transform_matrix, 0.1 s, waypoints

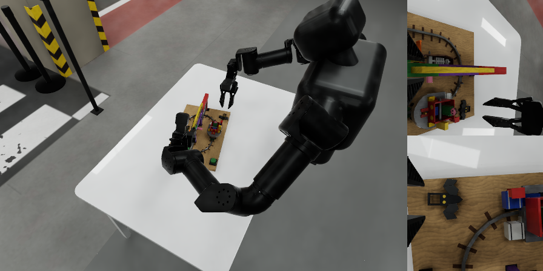R 450 -215 77, -4 25 -97, 98 19 1, 32. L 480 110 191, 24 -83 -51, -96 -27 -1, 17. Camera 49 745 1082, 31 -55 -78, -87 -50 0
right matrix: -0.187 0.981 -0.044 0.450 0.949 0.192 0.249 -0.215 0.253 0.005 -0.968 0.077; gripper: 0.032
left matrix: 0.124 -0.963 0.238 0.480 -0.490 -0.268 -0.829 0.110 0.863 -0.014 -0.505 0.191; gripper: 0.017

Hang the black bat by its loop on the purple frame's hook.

right matrix: -0.192 0.980 -0.046 0.448 0.949 0.197 0.247 -0.210 0.251 0.004 -0.968 0.057; gripper: 0.030
left matrix: 0.116 -0.963 0.243 0.480 -0.492 -0.268 -0.828 0.109 0.863 -0.024 -0.505 0.191; gripper: 0.018
